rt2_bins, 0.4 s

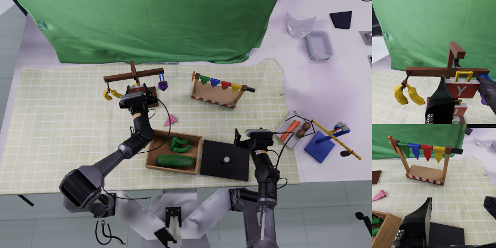R 257 -313 192, 82 0 -57, 0 -100 1, 96. L 431 135 243, 97 16 -20, 17 -99 1, 55. Camera 22 1 1045, 30 -7 -95, -4 -100 6

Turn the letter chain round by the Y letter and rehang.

0 128 128 128 128 128 128 3 134 130 127 128 128 128 138
